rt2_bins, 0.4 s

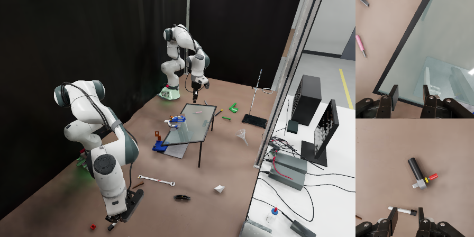R 533 -824 280, -4 5 -100, 3 -100 -5, 36. L 407 161 288, -4 -3 -100, 47 -88 1, 42. Camera 954 -1103 1122, -39 70 -60, 88 48 0

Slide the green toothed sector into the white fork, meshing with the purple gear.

0 128 128 128 128 128 128 153 140 162 125 127 129 142 134
